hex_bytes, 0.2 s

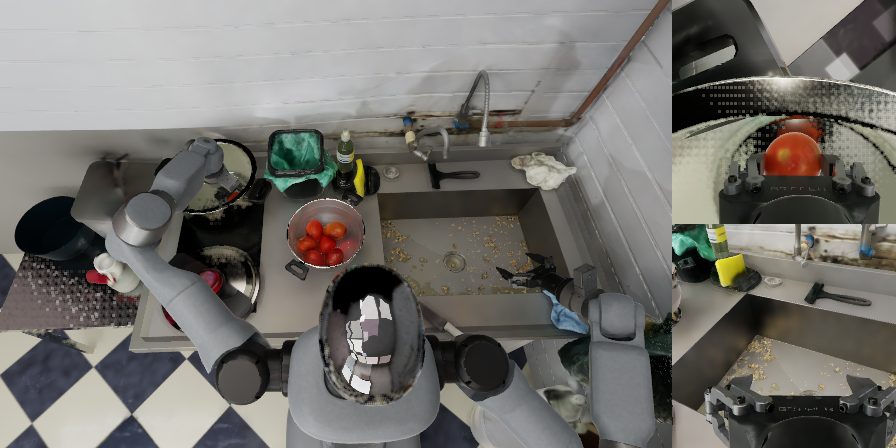R 479 983 434, -36 60 72, 90 4 42, 102. L -361 1107 713, 6 99 13, -61 14 -78, 59. Camera 1150, -1 87 49, 100 1 0

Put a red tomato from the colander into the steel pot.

800800800800800800000802805842800800800497
